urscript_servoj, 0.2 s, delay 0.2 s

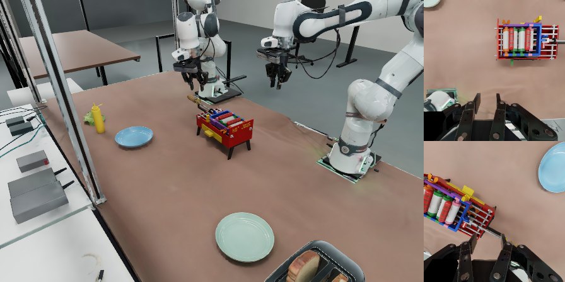R joints 23 4 21 -112 4 108 16, 371 -142 281, -17 -4 -98, 45 -89 -4, 50. L joints -44 -34 -18 -141 -12 108 -52, 154 178 339, 0 0 -100, -5 -100 0, 32. Camera 1126 908 806, -53 -65 -55, -78 63 0
servoj([0.3993, 0.0643, 0.3702, -1.9542, 0.0636, 1.8858, 0.2865]) # right
rq_move(102) # right
servoj([-0.7761, -0.5945, -0.3106, -2.4591, -0.2075, 1.8862, -0.9136]) # left
rq_move(158) # left

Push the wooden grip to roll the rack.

servoj([0.3215, -0.0196, 0.3142, -2.0441, 0.2092, 1.8165, -0.1268]) # right
rq_move(103) # right
rq_move(160) # left
